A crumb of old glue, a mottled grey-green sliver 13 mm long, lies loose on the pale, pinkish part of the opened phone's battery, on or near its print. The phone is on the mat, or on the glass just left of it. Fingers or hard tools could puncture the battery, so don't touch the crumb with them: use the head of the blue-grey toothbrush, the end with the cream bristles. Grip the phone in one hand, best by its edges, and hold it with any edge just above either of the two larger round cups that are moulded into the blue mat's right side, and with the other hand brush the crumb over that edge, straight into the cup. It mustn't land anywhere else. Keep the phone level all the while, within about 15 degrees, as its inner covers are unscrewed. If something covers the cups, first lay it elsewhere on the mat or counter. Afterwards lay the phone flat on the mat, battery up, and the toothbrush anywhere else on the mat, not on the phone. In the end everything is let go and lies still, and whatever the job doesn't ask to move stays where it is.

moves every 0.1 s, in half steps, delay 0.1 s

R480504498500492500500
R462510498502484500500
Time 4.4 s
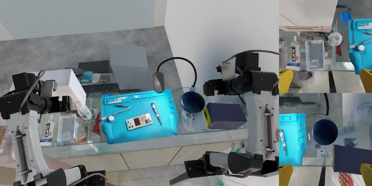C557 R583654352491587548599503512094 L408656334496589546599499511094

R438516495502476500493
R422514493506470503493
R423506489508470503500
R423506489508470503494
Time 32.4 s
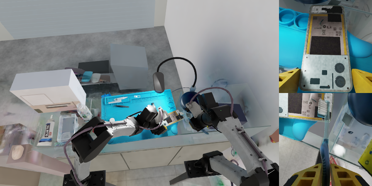C557 R566702329485596523585501552010 L528722340568567529542496409069

R496504496 L514476516507500493490
L513476511507500495490
L509478509506500497490
L507480509504500496490
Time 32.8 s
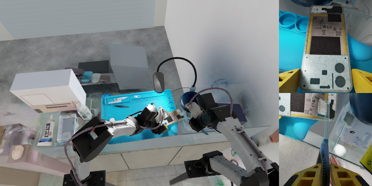C557 R566702329484596522585502552010 L529722341569566530542497409069

L507482509504500496490
L507482507504500496490
L507482507504500496490
L507484507
L507482507
L507484507
R500502500502500498491 L513486509
R498502500502498496491 L519488510
L519488510504500496490
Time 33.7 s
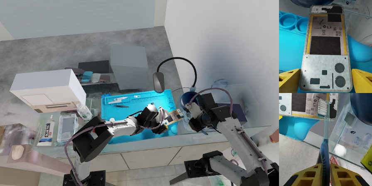C557 R565703329484596522585502553010 L530722341569566530542497409069

R502502502503500492491 L513486508
R504504502505500491491 L509486505
R506506501505500489491 L508484505
R508506501506500487491 L508484505
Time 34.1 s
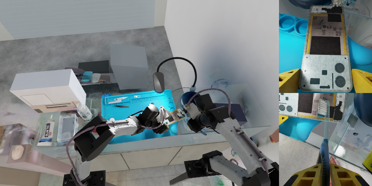C557 R564703328484596523584501555010 L531722342569566530542497409069

R508504503508500487491 L508484505
R510504503508500487491 L508484505
R510504503508500487491 L508484505
R510504503508500487491 L508484505
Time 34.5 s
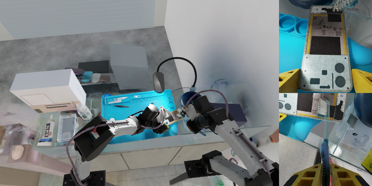C557 R563704328488596525582496556010 L531722342569566530542497409069

R510504503506500487491 L506486505
R510504503506500487491 L504490502
R509504505508500487491 L502492502
R508504503508500487491 L502494500
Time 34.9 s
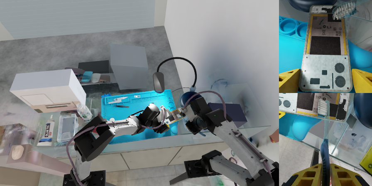C557 R563705328491596527581491558010 L532721342570565531542498409069

R510504503508500487491 L502494500
R509502505508500487491 L500494500
R509502505505500489491 L500494500
R509500505505502491491 L500494500
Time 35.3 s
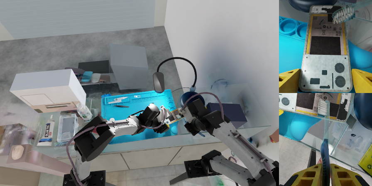C557 R563706328494596529580487559010 L532721342570565531542498409069

R511498505505502492491 L500496502
R509498505503502494491 L500494502
R509498505503502494491 L500496500
R509498505503502494491 L500496500
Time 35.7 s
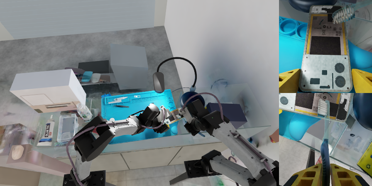C557 R563706328495596529579486559010 L532721342570565531542498409069

R509498505503502494491 L500496500
R509498505503502494491 L500496500
R509498505503502494491 L500496500
R508498505 L500496500
R506498503 L500496500
L500496500
